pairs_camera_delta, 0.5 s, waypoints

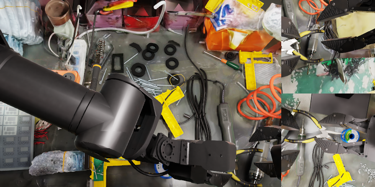R 267 131 532, -20 27 94, -11 -96 25, 44. L 201 169 564, 72 25 64, -12 96 -24, 39. Camera 749, 0 -35 -94

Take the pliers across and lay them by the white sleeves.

R: position x=+2 y=+0 z=+0 rotation rx=-0.1 ry=+0.3 rz=+0.1 grip=-1 | L: position x=-83 y=-72 z=+25 rotation rx=-5.9 ry=+2.1 rz=-12.8 grip=-39
